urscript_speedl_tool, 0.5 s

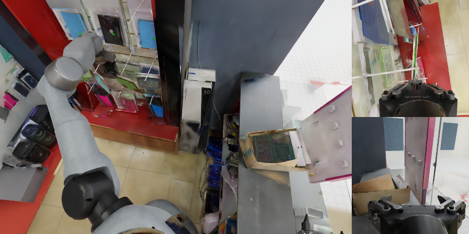R 489 675 -4, 45 23 86, 89 -1 -46, 102. L -370 812 783, 9 97 24, -37 26 -89, 3. Camera 858, 0 86 51, 100 0 0

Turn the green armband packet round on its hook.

speedl(in_tool([0.000, 0.000, 0.000, 0.00, 0.00, 0.00]), a=5) # right
rq_move(0) # right
speedl(in_tool([0.001, 0.018, -0.007, 0.00, 0.00, 0.00]), a=5) # left
rq_move(255) # left
